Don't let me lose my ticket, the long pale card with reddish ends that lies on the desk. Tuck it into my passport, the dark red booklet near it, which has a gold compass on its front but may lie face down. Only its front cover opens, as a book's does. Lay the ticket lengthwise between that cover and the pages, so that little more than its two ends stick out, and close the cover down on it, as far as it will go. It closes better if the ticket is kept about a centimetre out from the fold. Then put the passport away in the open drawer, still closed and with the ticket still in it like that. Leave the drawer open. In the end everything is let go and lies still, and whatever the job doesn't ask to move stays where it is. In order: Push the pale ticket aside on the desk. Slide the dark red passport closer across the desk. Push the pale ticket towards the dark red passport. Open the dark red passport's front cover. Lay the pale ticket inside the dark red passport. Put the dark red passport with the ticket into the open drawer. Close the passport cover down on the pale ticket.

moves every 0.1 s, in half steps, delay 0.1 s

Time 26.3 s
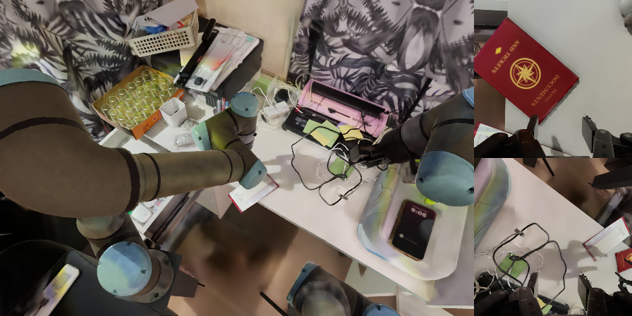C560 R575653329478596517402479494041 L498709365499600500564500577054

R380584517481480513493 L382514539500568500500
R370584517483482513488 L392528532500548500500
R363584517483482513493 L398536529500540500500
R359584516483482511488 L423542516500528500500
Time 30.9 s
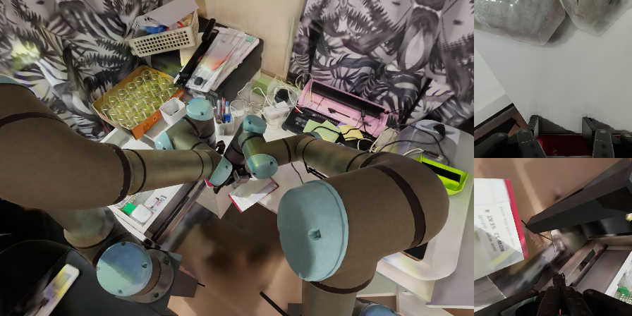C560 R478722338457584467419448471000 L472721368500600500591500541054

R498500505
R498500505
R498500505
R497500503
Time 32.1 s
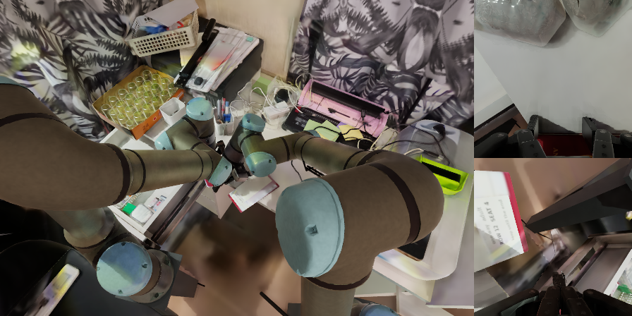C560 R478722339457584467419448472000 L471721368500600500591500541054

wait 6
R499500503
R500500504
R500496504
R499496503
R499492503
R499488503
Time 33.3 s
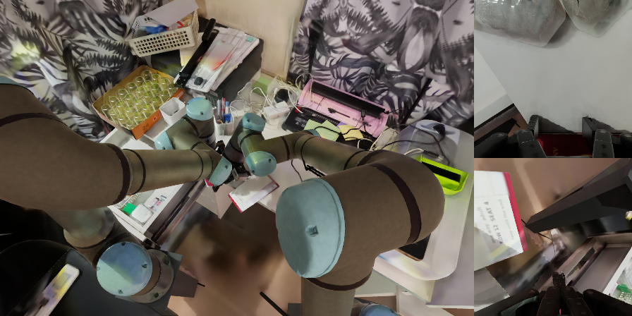C560 R477721339457584467419448472000 L471721368500600500591500541054

R499484503
R499482503
R498480505503500503500
R498478507508500505500
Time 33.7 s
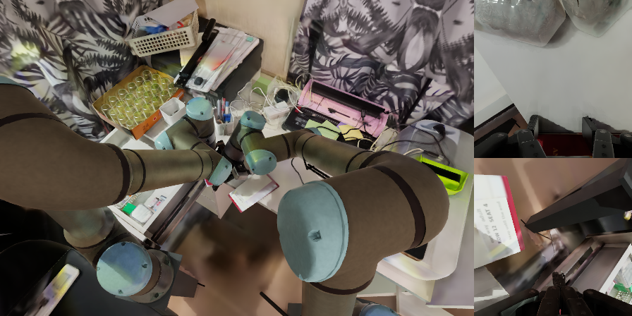C560 R477718339457584467420448471000 L471721368500600500591500541054

R498486505508500505500
R500494504
hold
hold
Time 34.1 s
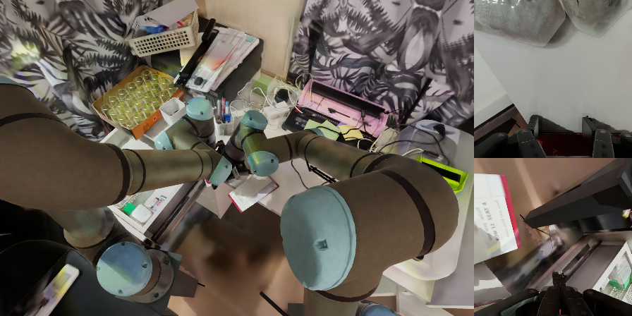C560 R477717340455584470421447470000 L471721368500600500591500541054

hold
R500492504505500502500
R498482507510500505500
R496474512518500508500
R495472515518502508500
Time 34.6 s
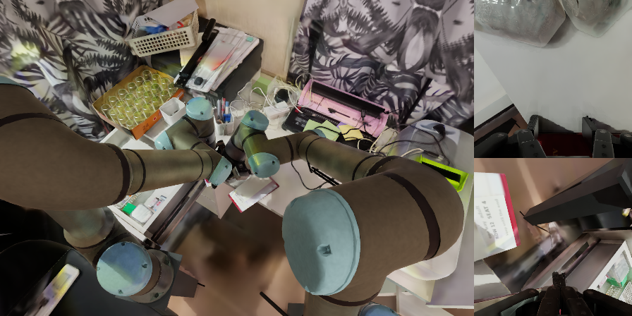C560 R477714340453585474422447467000 L471721368500600500591500541054

R494474517518502508500
R494474519518500508500
R494476517518500508500
R494476517518500508500
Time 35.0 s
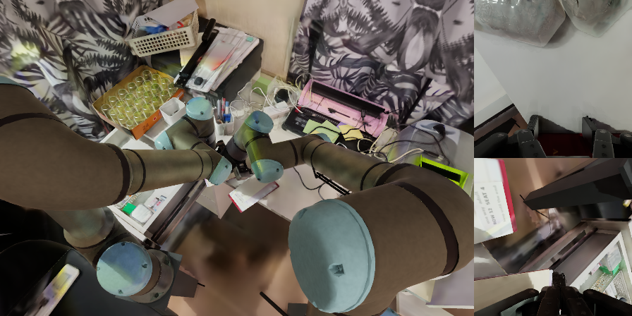C560 R475709344449584485425447460000 L471721368500600500591500541054

R492478518518500508500
R492480520518500508500
R491486522518500508500
R491490522518500508500
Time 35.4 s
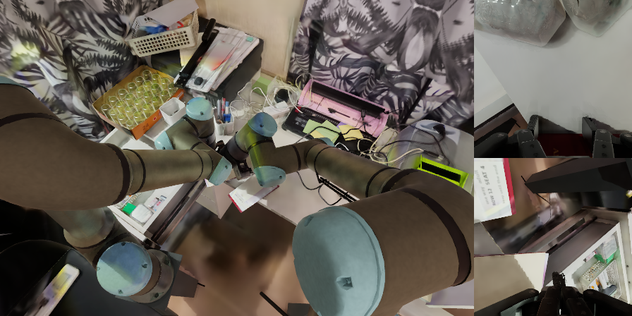C560 R474705347444583495428448454000 L471721368500600500591500541054

R489490523513500506500 L485488518
R489490523 L470476535
R490488525 L441464526500488500500
R488488526 L426460502502476499500
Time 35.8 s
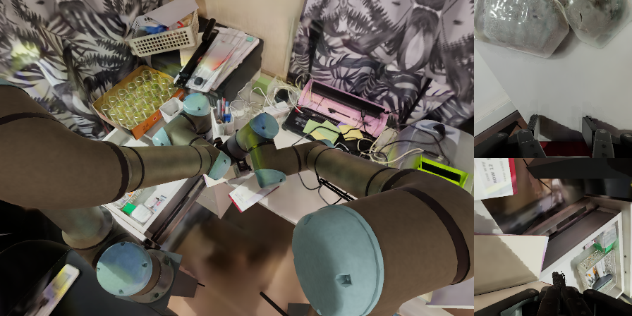C560 R472703351442581500429449451000 L468719371500600500591501541054

R488490526 L411460473502462499500
R486492526 L409460461502456499500
R486496526 L418462445500436500487
R485496529 L431464436500420500487
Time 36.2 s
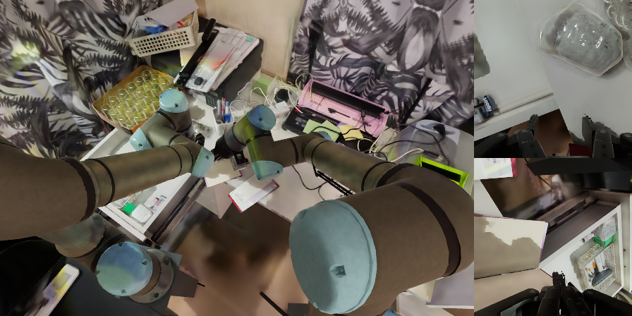C560 R470701357442581500429449451000 L451711365500600500576500565054

R492500518 L442466425500408500473
R496502508 L447466421500406500485
R504504488 L469478450502440499486
R509504478 L486490480502474499500
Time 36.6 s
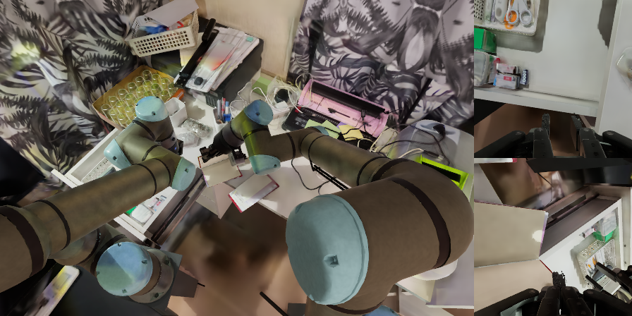C560 R469701359442581499429449452000 L441706352499600500530500595027

R512502470
R513500472
R509500484
R506502493
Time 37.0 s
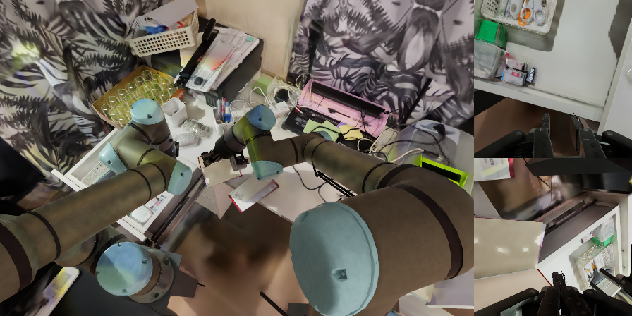C560 R471701354442581499429449452000 L441706352499600500530500595027

hold
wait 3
R540478487497502499500 L541500474522476501500
R540478487 L545500472522474501500
R571456478499504498500 L572500454536460499500
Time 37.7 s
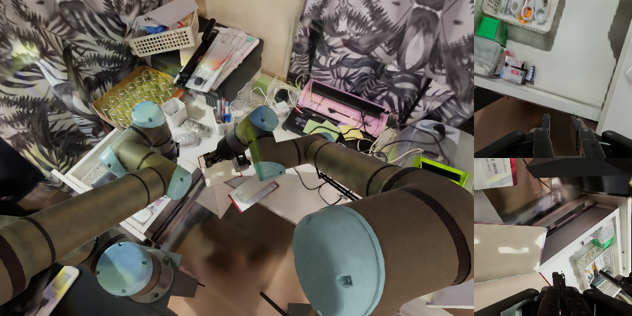C560 R476698352442582499428449453000 L446706349499600510520491597027

R539476485 L545500472523474500500
R560474495489538489514 L568500453536462499500
R528494507488536490509 L548498469526470501500
R551486511480564482508 L566500454534462500500
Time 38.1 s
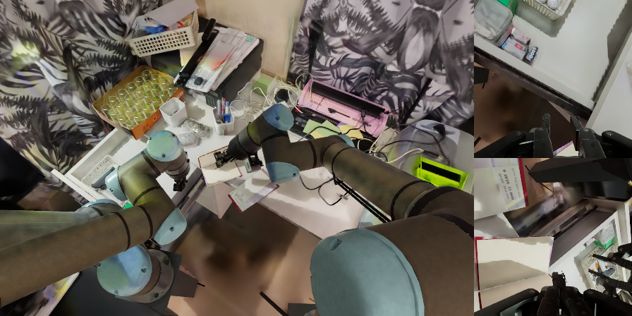C560 R484694351447584504419451468013 L456705342495596527501473596027

R531492508488536490500 L551500466528470500500
R552488513480564480509 L564504453535466502500
R526494507487536488509 L551502464530474501500
R548488514480564480509 L564504453539468502500
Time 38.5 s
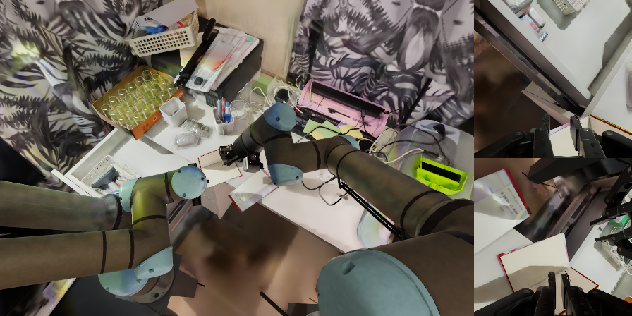C560 R492693353458590510409458500018 L467706335487589544482454587027

R526492507489536489500 L549502465532476501500
R547488512482562481508 L573508443555490510500
R556486513479570478508 L583510431571508518500
R576480521470598471517 L607518415591516526500
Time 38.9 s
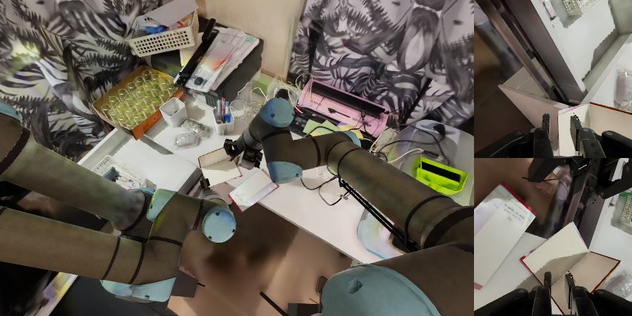C560 R500691355472595512412469536026 L478707326479571568479429567027

R578480520470600471509 L604520419593516525500
R575482519470600471517 L603532438578514520500
R575484517467600469509 L604538453565516514500
R547490512480562480508 L602544475553514510500
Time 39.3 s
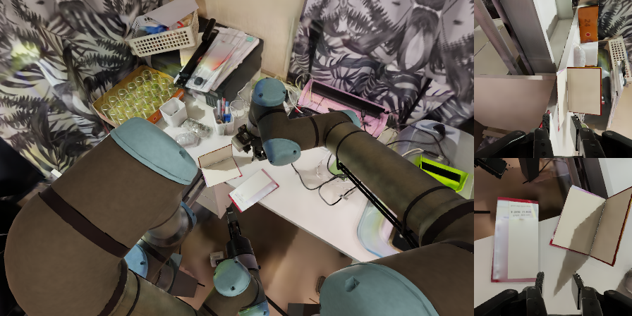C560 R514688358496600503448496586043 L497712314480526595495403525027

R522496507493526492500 L597544485551514511500
L566534512533504507500
L540524532517498504500
L517516547504492500500
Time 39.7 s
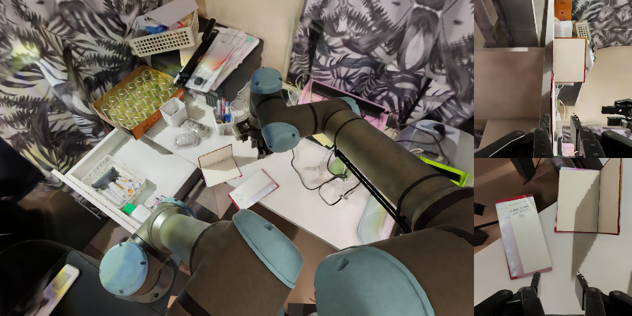C560 R517688359500600500458500591044 L511718315484503599500400503027

L519516546507492502500
L511510530504494500500
L505504513
hold
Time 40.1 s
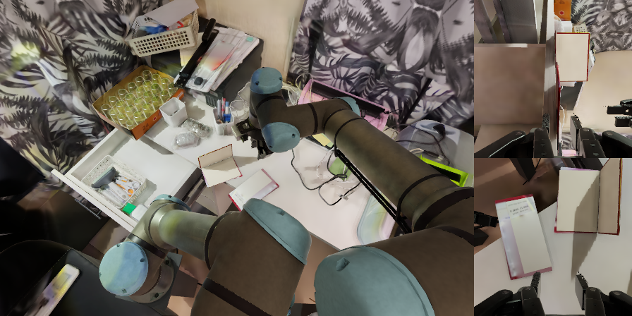C560 R517688359500600500458500591044 L513720321480500598500400500027

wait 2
L498500511
L494500524
L493500533
L493498533
L497500520500500500474
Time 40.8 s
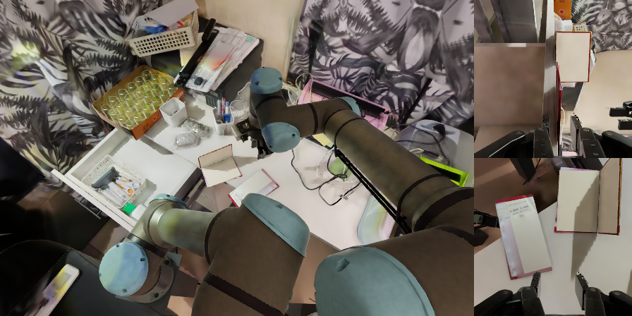C560 R517688359500600500458500591044 L512720325480500598500400500027

L500500511500500500474
L500500500500500500475
L500500500500500500490
hold
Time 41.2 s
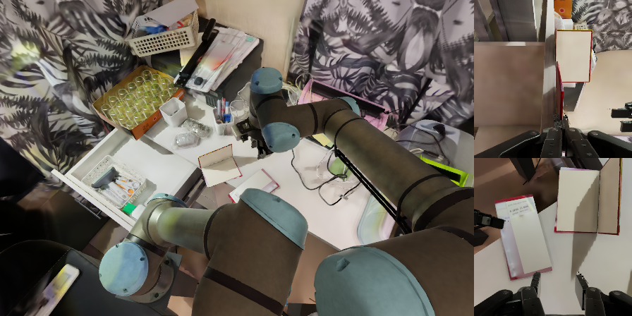C560 R517688359500600500458500591044 L512720326480500598500400500002

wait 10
L489484500
L479466501500502500498
L437468513500514500498
L403484527500524500498
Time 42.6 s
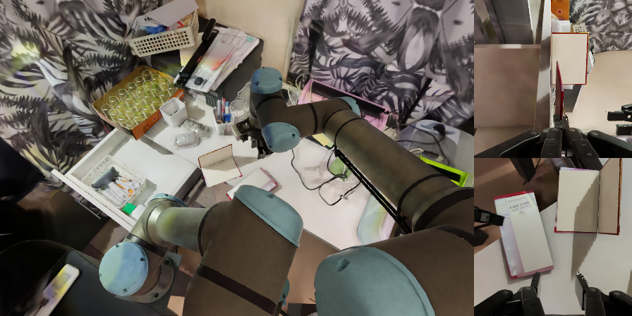C560 R517688359500600500458500591044 L508716327482500598500400500002

L380496538500530500498
L386498538500528500498
L410500538500520500498
L431504538500512500498
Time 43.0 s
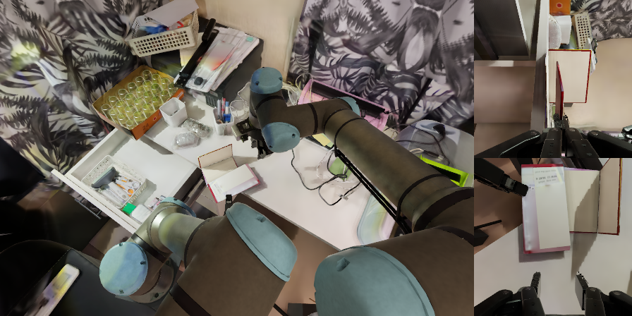C560 R517688359500600500458500591044 L487715334500500600500400500002

L467504525
L485500512
hold
hold
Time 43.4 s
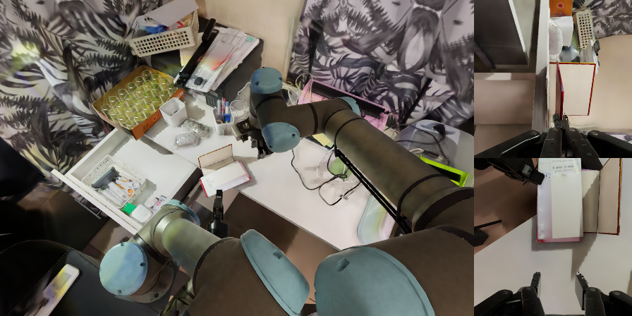C560 R517688359500600500458500591044 L483716337501500600500400500002

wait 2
R502500499488502526500
R502498499476502550500
R504498500466502570500 L491508516
R502496499468500569500 L484514532
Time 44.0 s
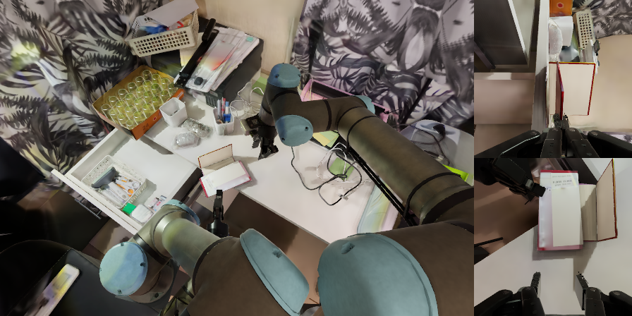C560 R517687359475596488459501591044 L483716337501500600500400500002

R504500500481500546500 L483518534
R503500501492500520500 L488516526
L494510513501500502514
L496506506501500502509
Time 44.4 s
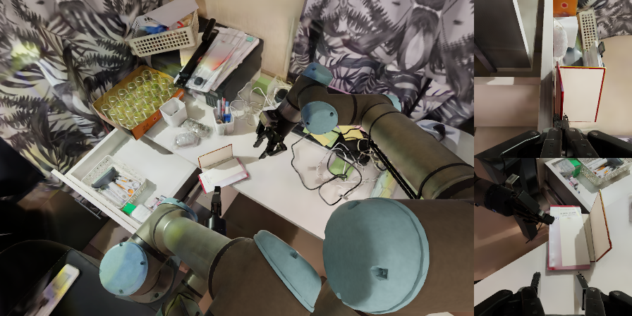C560 R517687359457588480459500591044 L481719342501500600500400500002

L500502500501500502520
L500502500500500500509
R471502513499500503500 L498502507500478500511
R441504526498500505500 L497502516500458500500
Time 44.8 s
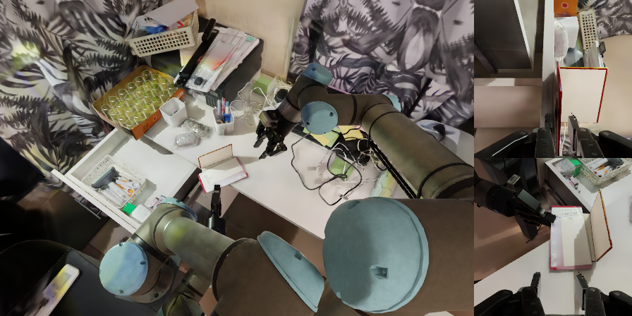C560 R517687359457588480459501591044 L480719342499500600501400500022

R416506538496500508500 L497502520500442500500
R418506537496500508500 L498500522500444500500
R418506537495500510500 L497500520500444500500
R417506535495500510500 L497500520500444500500
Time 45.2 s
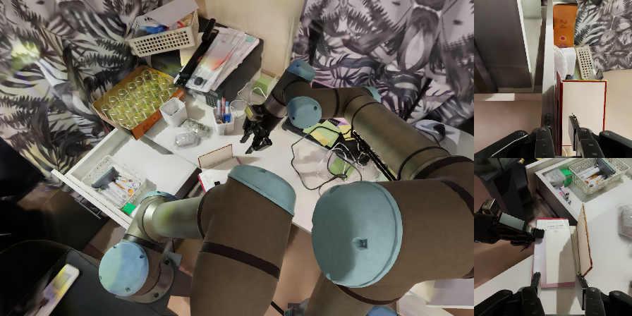C560 R502688366453585478459501591044 L480719346464500593500400500022

R419506534495500510500 L496500512500464500489
R419506534496500508500 L498500505500484500489
R447504524 L497500499500500500478
R474500510 L500502500500500500488
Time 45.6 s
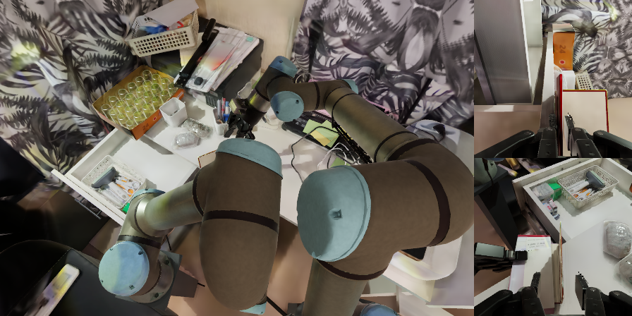C560 R489690372448582476459501591044 L480719348450500586500400500011

L500502500500500500489
L500500500500500500495
L500500500500500500495
L500500500500500500495
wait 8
R502528499
R502556499
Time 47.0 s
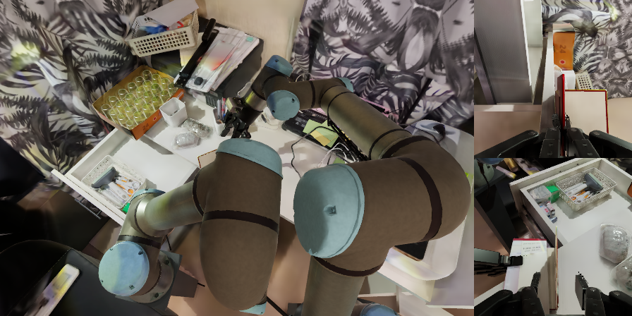C560 R488690372448582476459500591044 L480719348450500586500400500005

R507568489500500500494
R511558479498500501494
R518538463498500501481
R523526459500500500486
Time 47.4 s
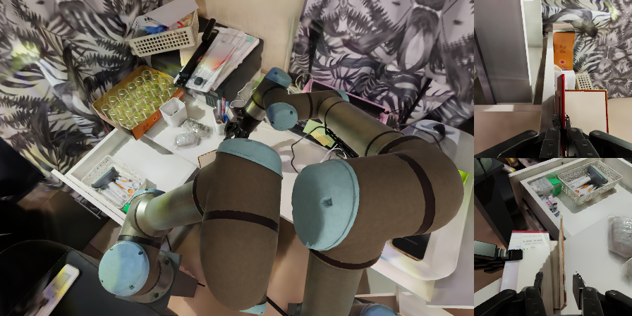C560 R490700369448582476459501591037 L480719348450500586500400500005

R524524455500500500492
R523530459
R518538463500500500515
R516542468500500500510
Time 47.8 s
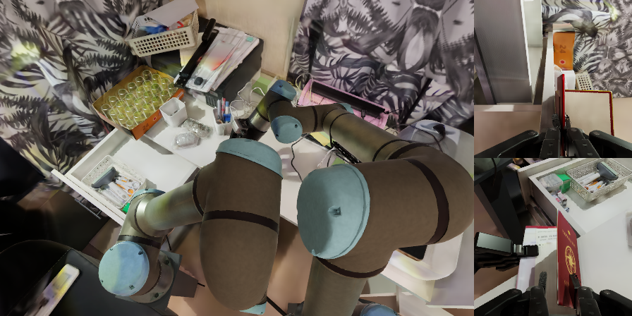C560 R493704362448582476459501591029 L480719348450500586500400500005

R514540474500500500517
R512534476500500500507
R511520477500500500507
R512510476
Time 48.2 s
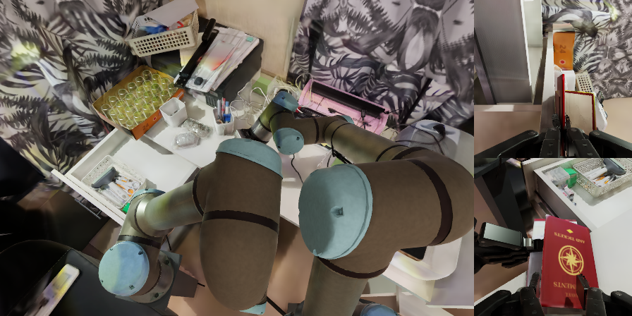C560 R495711356448582476459501591046 L480719348450500586500400500005

R510500486
R506502493
hold
R502502499
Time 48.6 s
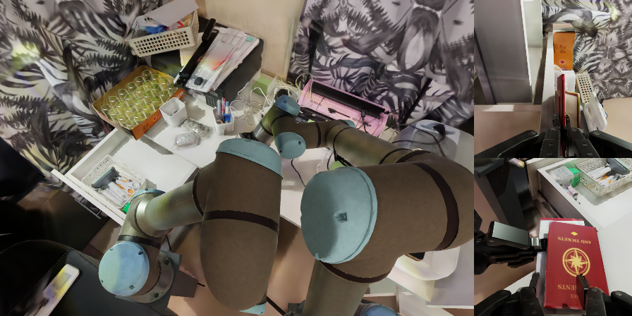C560 R496711355448582476459501591046 L480719348450500586500400500005

R503502501
R502502499
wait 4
R510462505
R521424509
R551404511 L495482491
R574418509 L490464485
R596432507 L466440477493494498495
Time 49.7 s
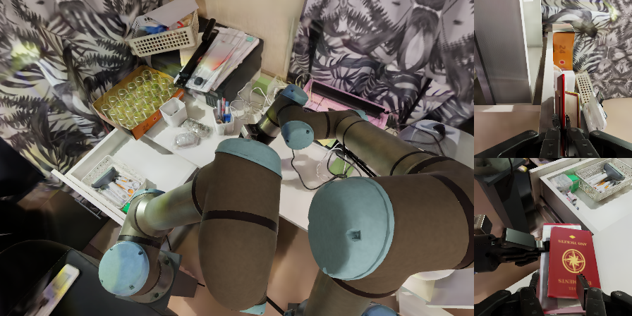C560 R504698356448582476459501591046 L479717347450500586500400500005

R603436508 L445432473484488497495
R609438506 L413424473475482496495
R609438506 L397424474470478499495
R568458505 L378432488472472510495
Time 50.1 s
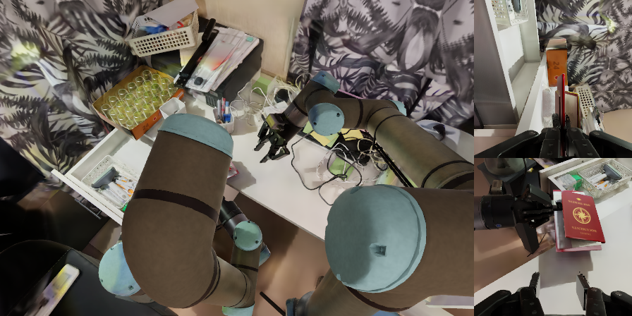C560 R523687357448582476459501591046 L466704342442512580498401513005

R529482504 L373442496474470522495
L366460507475470531495
L364472512473472529495
L366502524462474523495
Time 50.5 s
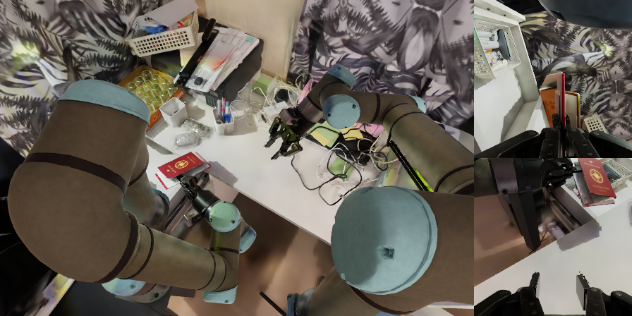C560 R527685357448582476459501591046 L442695342426514566509405530005

L368522530455478517495
L381544540453482511495
L389552546457484512495
L417562557475492507495
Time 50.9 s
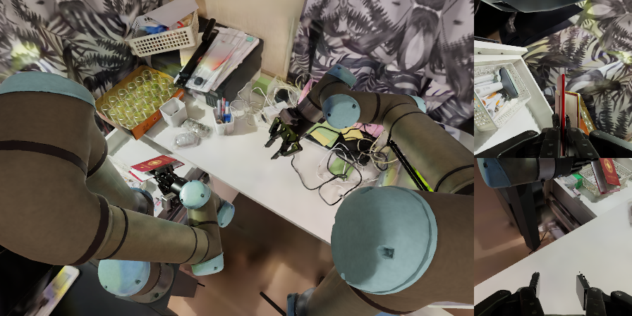C560 R527685357448582476459501591046 L422700348418522552512416553005

L434566563489498504495
L451568569
L452568571496502501495
L456568570
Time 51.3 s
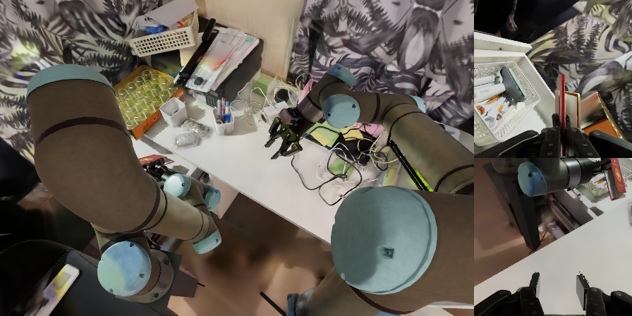C560 R527685357448582476459501591046 L409714361416524549513421560005

L457566567
L462560559505498490495
L468554550510494481495
L475546541517488472495
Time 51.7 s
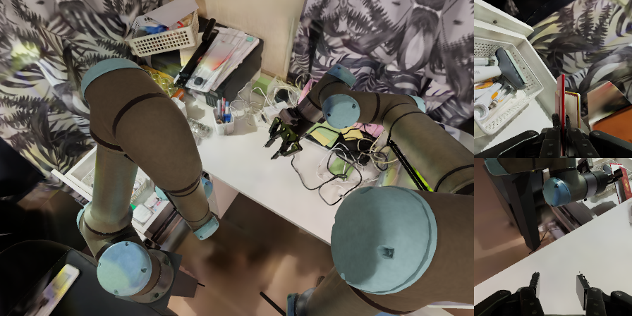C560 R526685357448582476459501591046 L402725372417528549507419559005

L477544536519486470495
L478540534522486468495
L478542532520486469495
L478540532520486469495
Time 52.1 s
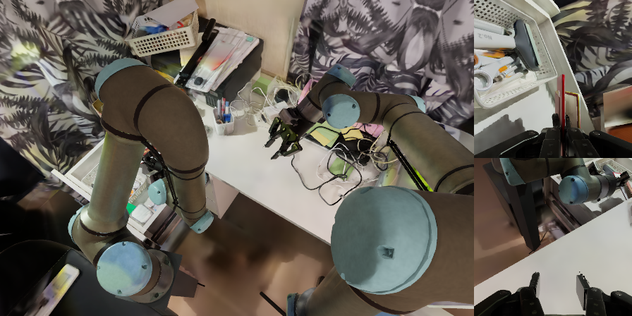C560 R526685357448582476459501591046 L399732378419536546489413549005

L480540533520486467495
L480540533520486467495
L480542533522486468495
L486528520514492480495
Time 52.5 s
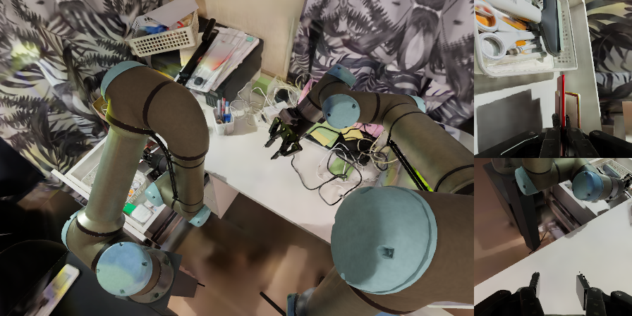C560 R526685357448582476459501591046 L395740385424548544464413533005

L492512507505496492495
hold
hold
hold
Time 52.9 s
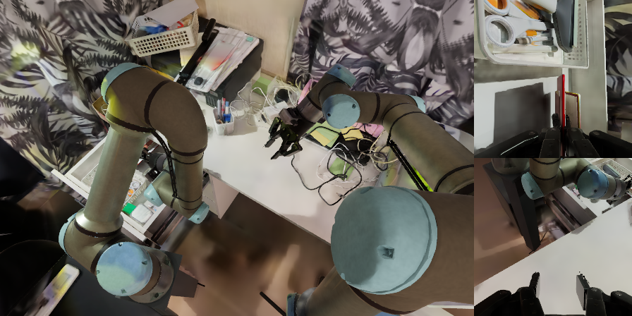C560 R526685357448582476459501591046 L394741386425550544461413531005

hold
L503506501
L503512501
L500514500
L501512497499500498495
L503512497497500497495
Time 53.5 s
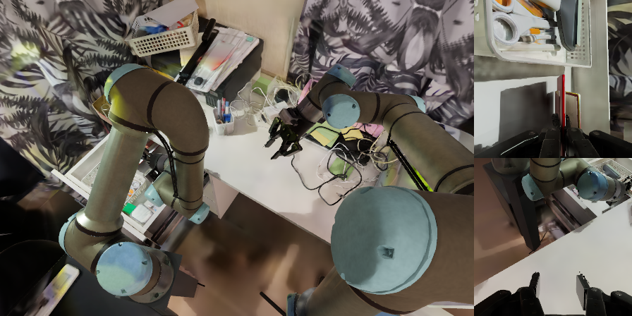C560 R526685357448582476459501591046 L394743386425550544460413530005

L505512496
L505512496497500497495
L505510496497500497514
L505512496
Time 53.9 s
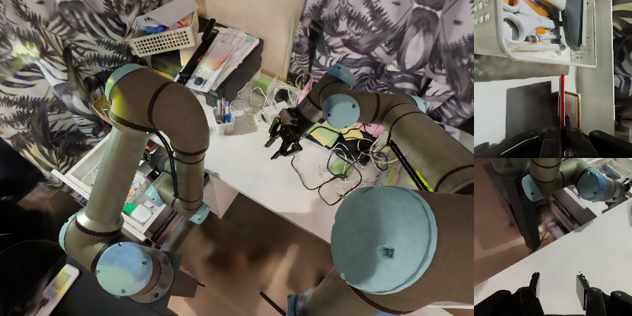C560 R526685357448582476459501591046 L395745386426552544459415531005

L504512494497500497500
L503508497499500496489
L503508497499500496486
L501506497497500499486
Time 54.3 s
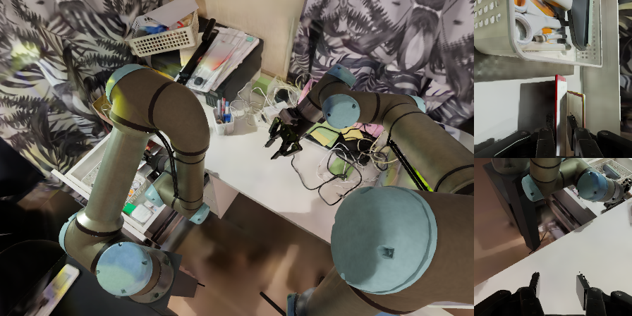C560 R526685357448582476459501591046 L396746385428554543457416533007

L501506497
L501508497497500499505
L503508497499500496505
L503510497497500497505
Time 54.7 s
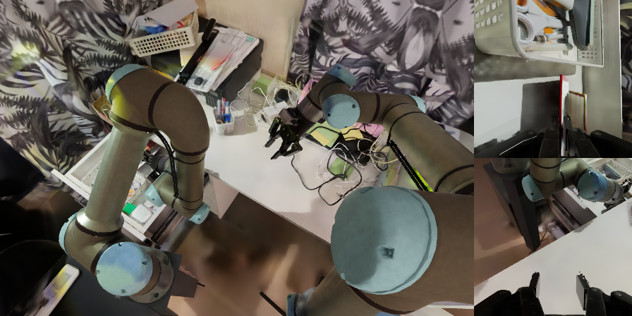C560 R526685357448582476459501591046 L396747385428555542456417533012

L502506495
L500506496
L503506497499500498500
L503506497
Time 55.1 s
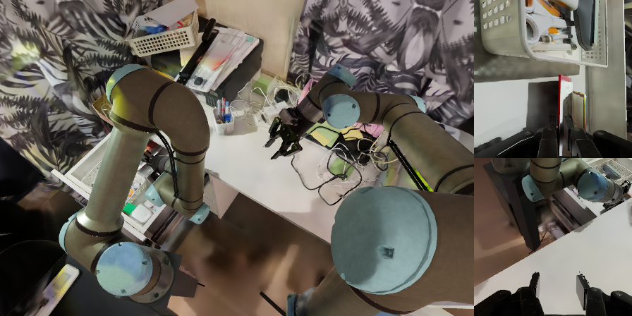C560 R526685357448582476459501591046 L397748385428556542455417534012

L503506497
L501504497
L499504498
hold
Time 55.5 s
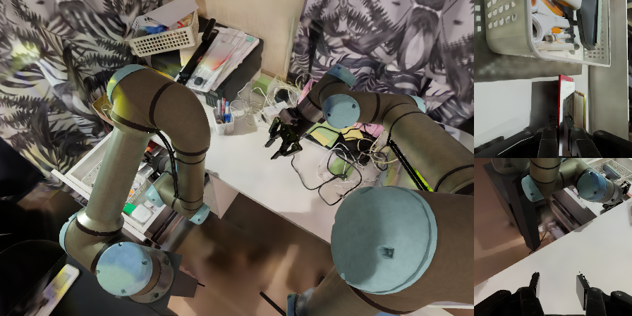C560 R526685357448582476459501591046 L397749384429556542455418534012

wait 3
L514500491
L528500483
L538500477499500498507
L539498479499500498507
L531474480499500498508
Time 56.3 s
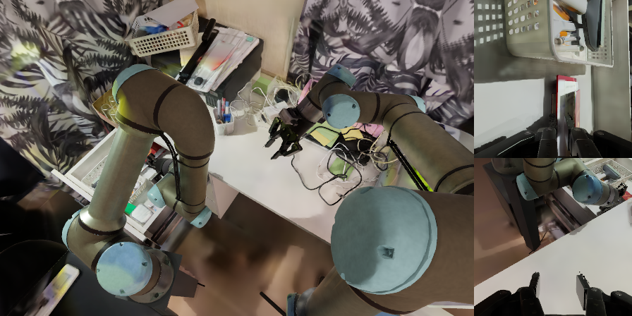C560 R526685357448582476459501591046 L402749381429557541454418535019

L523448481
L510420481
L506410481
L503402480
